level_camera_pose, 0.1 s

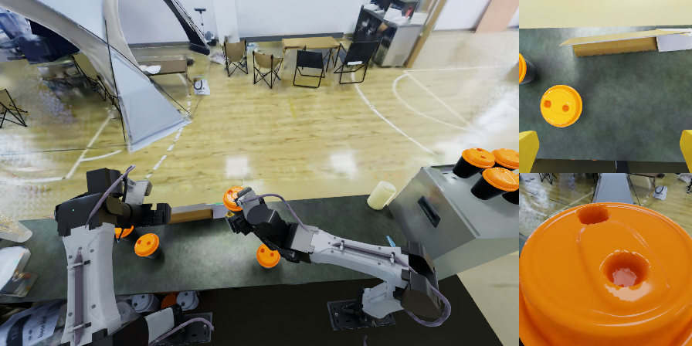R -72 571 342, -57 35 74, 79 -1 61, 72. L -353 554 304, -4 89 45, 100 0 8, 94. Camera 850, -1 76 65, 100 2 0
R482643335443535574579499561072 L412638326496589545600500508094

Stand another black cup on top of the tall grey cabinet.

R483644336445536575581499559071
